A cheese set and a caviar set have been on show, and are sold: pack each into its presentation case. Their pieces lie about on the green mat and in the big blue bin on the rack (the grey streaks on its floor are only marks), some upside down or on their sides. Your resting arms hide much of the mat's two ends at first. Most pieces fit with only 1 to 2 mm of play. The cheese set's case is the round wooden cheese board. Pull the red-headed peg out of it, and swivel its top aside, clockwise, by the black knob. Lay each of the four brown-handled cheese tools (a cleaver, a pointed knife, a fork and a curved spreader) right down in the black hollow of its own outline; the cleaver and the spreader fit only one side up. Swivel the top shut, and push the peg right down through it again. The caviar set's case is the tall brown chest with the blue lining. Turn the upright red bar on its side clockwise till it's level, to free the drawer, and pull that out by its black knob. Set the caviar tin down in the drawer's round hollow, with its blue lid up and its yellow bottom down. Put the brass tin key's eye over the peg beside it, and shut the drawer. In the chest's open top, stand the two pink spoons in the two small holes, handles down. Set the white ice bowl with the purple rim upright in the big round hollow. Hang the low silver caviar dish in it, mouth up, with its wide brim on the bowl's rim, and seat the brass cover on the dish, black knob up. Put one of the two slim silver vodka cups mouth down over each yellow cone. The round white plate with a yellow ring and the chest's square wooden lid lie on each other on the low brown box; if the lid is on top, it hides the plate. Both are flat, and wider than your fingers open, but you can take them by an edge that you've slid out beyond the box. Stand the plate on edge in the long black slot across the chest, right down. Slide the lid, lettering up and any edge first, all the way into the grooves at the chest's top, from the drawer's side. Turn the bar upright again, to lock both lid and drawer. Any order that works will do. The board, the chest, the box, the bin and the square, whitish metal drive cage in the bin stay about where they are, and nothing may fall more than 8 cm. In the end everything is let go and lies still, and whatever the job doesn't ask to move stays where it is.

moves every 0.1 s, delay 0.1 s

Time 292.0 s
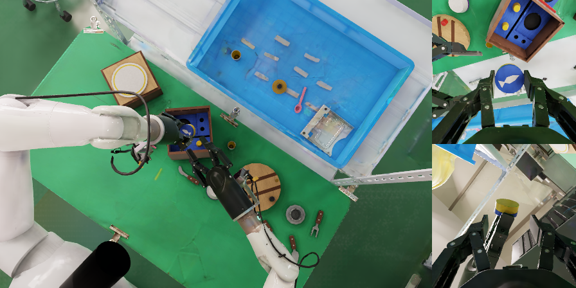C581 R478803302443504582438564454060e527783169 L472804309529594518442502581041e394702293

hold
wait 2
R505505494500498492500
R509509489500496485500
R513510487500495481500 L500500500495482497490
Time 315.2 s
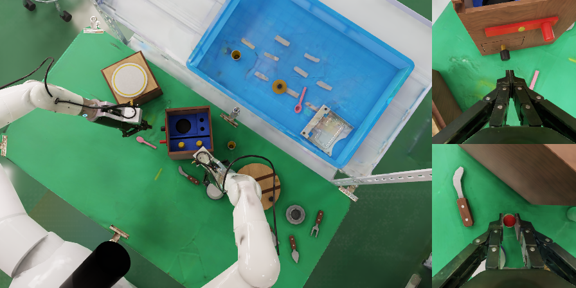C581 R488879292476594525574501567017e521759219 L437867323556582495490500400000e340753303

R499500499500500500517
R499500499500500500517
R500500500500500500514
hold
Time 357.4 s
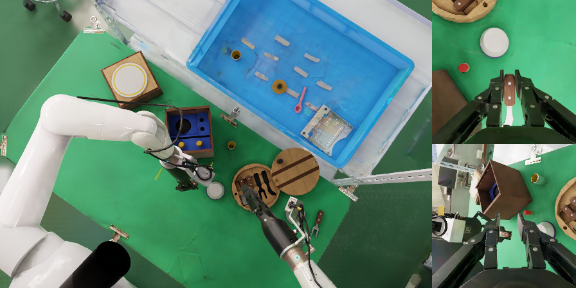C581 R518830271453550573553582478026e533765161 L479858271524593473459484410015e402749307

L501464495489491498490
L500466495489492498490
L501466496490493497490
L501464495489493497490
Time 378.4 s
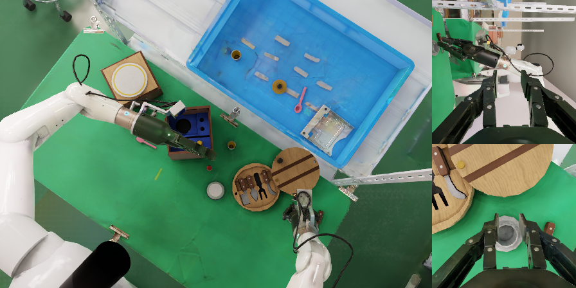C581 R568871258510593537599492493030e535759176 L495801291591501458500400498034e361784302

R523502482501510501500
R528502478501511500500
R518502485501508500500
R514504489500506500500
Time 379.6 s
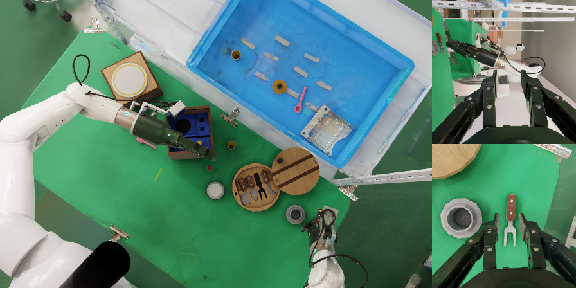C581 R585874245519592535595493468030e535760171 L495801291591501458500400498034e361784302

R506503494500502500500
R503502497
hold
hold
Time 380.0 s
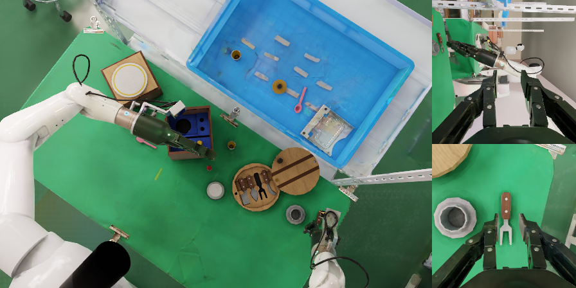C581 R587874244520592534594493466030e535761171 L495801291591501458500400498034e361784302

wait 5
R501511504
R503522508500501500500
R501526509
R500522509
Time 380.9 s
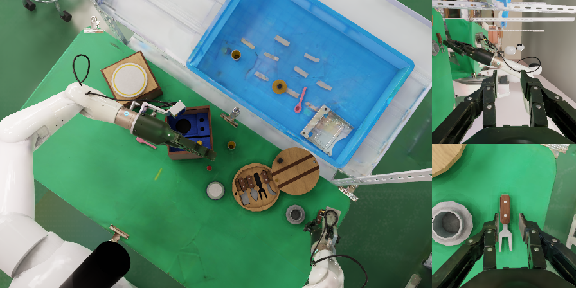C581 R588879245520592534593493465030e534763174 L495801291591501458500400498034e361784302

R500513506
R499505503500500500476
R499501502500500500476
R500501500500500500484
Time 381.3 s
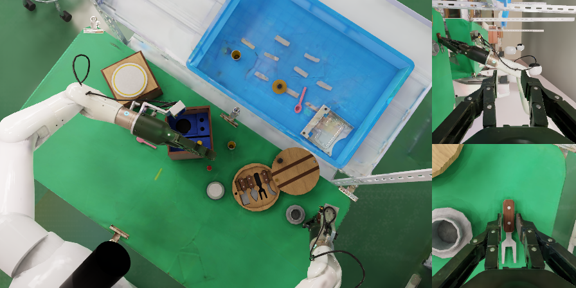C581 R588884248520592535593493465019e533767178 L495801291591501458500400498034e361784302

R500501499499500500491
R500501499499500500491
R500501499500500500491
R500485498
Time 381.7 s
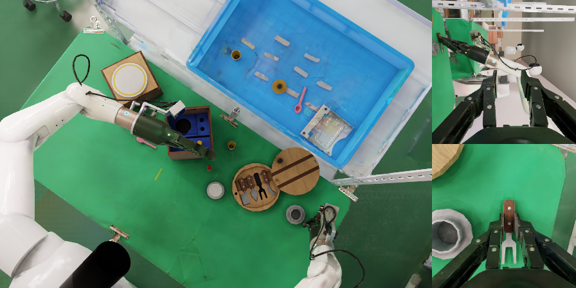C581 R588884248520592534593493465016e534766178 L495801291591501458500400498034e361784302

R500469498
R504473500
R505488500
R502498498
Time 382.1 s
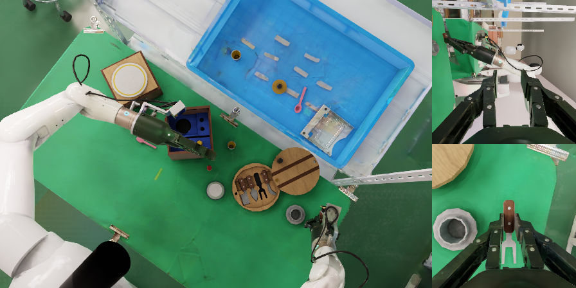C581 R588876248520592535593493465016e534762175 L495801291591501458500400498034e361784302

R502498500
R501498501
R501499501
hold
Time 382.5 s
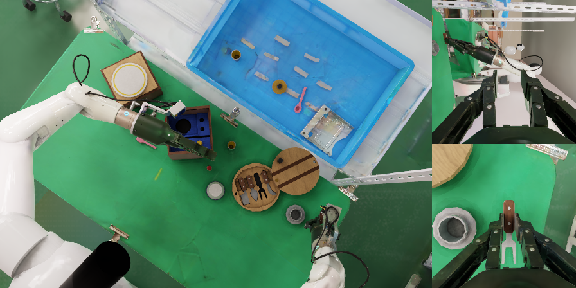C581 R588876247520592534593493465016e534762175 L495801291591501458500400498034e361784302

hold
hold
hold
R488494508499495501490
R476489516499491502490
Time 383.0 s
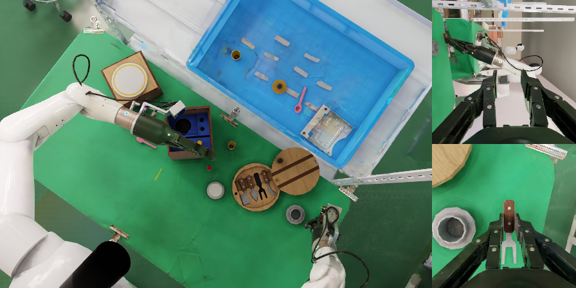C581 R587876247519592534594493466016e535762175 L495801291591501458500400498034e361784302

R470486521500490503490
R479491514500493502490
R479491514500493502490
R474490517500490502490
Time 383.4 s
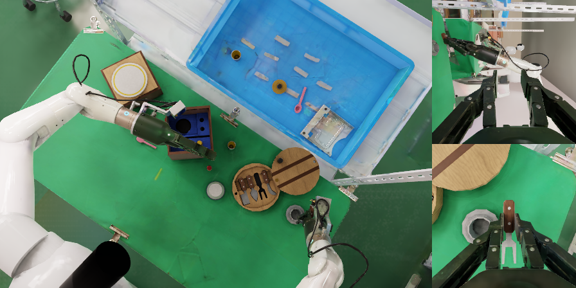C581 R578872253512593535597496477016e535759177 L495801291591501458500400498034e361784302

R469488521501489502490
R479491515501493501490
R478494514500493501490
R473496517500490501490
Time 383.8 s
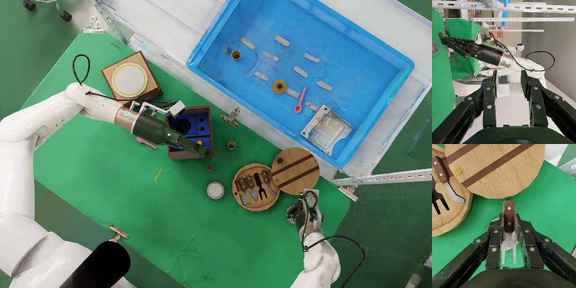C581 R568868260506593537599498489016e535758179 L495801291591501458500400498034e361784302

R467496521500488501490
R478497515500493501490
R478499515501493500490
R473503517501491500490
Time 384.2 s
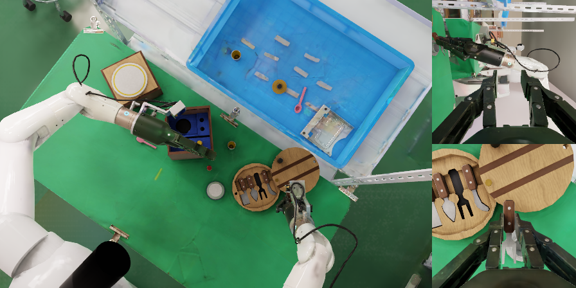C581 R557867266500593537600499502016e535758183 L495801291591501458500400498034e361784302

R467505520501489500490
R477504513500492500490
R478506513500492499490
R475509515500491499490
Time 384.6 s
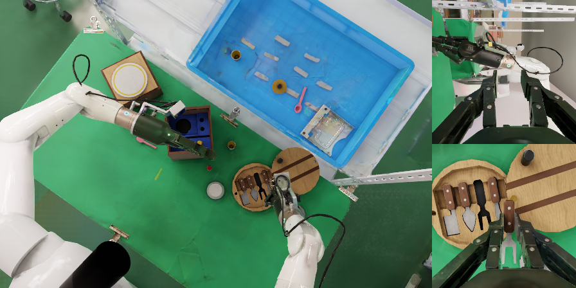C581 R547868273496592538599498514016e534759186 L495801291591501458500400498034e361784302

R472509517501491500490
R477508514501493499490
R487505507500496499490
R492508504
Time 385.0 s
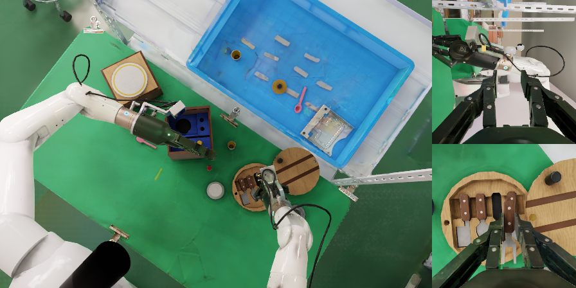C581 R538870279493592539597497524016e533761190 L495801291591501458500400498034e361784302

R495512503500498500490
R493513502e497513502
R494511502500499500490
R494510501
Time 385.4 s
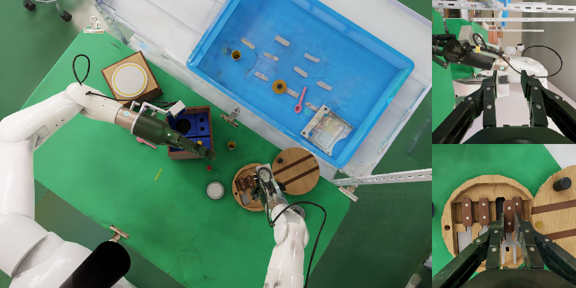C581 R536874280493592539596496527016e532763191 L495801291591501458500400498034e361784302

R495508501500498500490
R496507502
R496508502
R495507503
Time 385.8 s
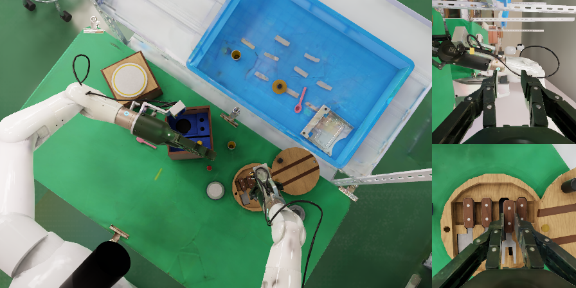C581 R534877281492592538596496529016e532765192 L495801291591501458500400498034e361784302

R497504501
R499502499
hold
hold
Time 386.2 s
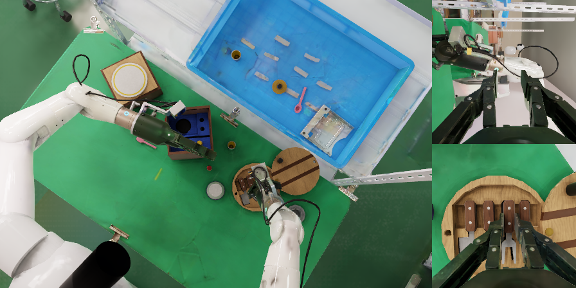C581 R533878281492592539596496529016e531766193 L495801291591501458500400498034e361784302

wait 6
R500502500500499500490
R500503501
R499502501
R498501502
R498502502
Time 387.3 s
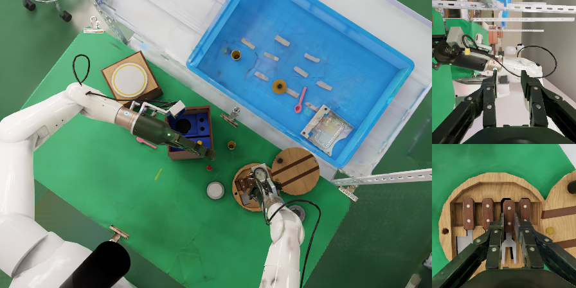C581 R534879281492592538596496529016e531767193 L495801291591501458500400498034e361784302

R499502502
R498502502
R498502502
R498503501
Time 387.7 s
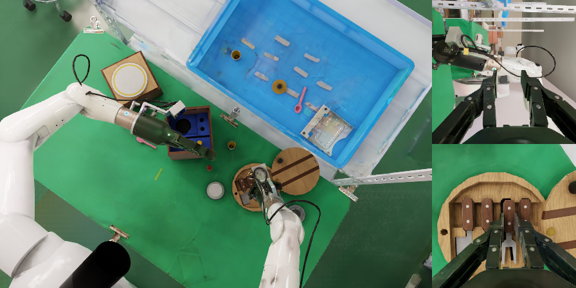C581 R534880281492592538596496529016e531767193 L495801291591501458500400498034e361784302

R498505501
R500500500
hold
hold
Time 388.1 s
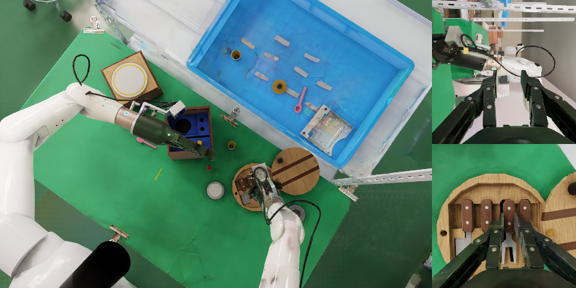C581 R534880281492592539596496529016e531768193 L495801291591501458500400498034e361784302

hold
R498500499
R496501498
R497503498
R501504499
R502505499
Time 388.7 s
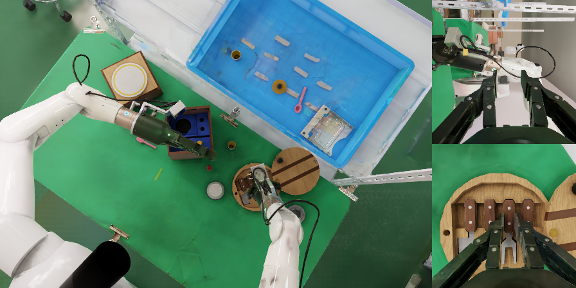C581 R533880281492592539595496530016e531768193 L495801291591501458500400498034e361784302

R502505499
R501506499
R501506500
R501504501
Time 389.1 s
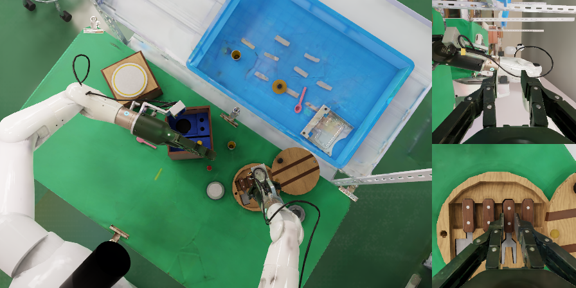C581 R533882281491592539595496530016e531768193 L495801291591501458500400498034e361784302

R500502501
R499499500
R499496500
R500497500
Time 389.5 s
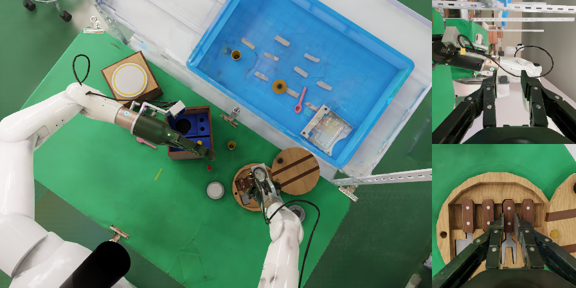C581 R533882281492592538596496529016e531768193 L495801291591501458500400498034e361784302

R501499500
R501502500
R501504500
R501503500
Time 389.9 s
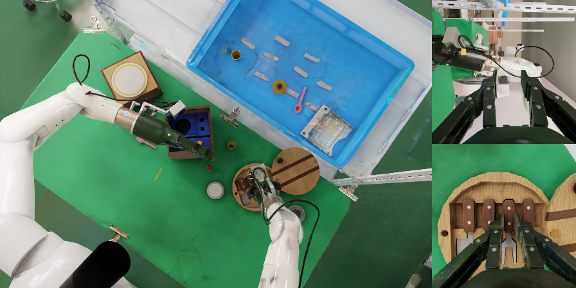C581 R533881281492592538595496530016e531768193 L495801291591501458500400498034e361784302

R500503500
R500503500
R500503500
R500500500
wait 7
R500500500500500500514
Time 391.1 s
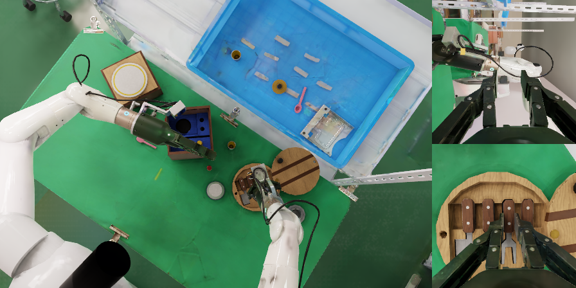C581 R533882281492592539595496529016e531768193 L495801291591501458500400498034e361784302

R500500500500500500507
hold
hold
hold
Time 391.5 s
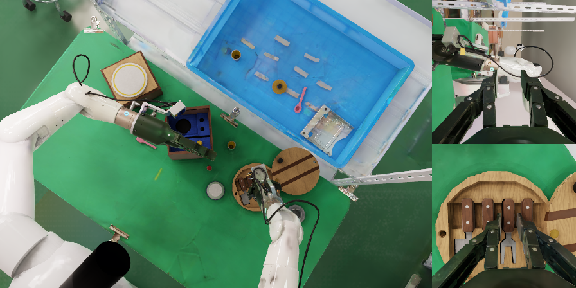C581 R533882281492592538595496530023e531768193 L495801291591501458500400498034e361784302

hold
R500494501
R500488501
R501474501
R502465501
R504476502
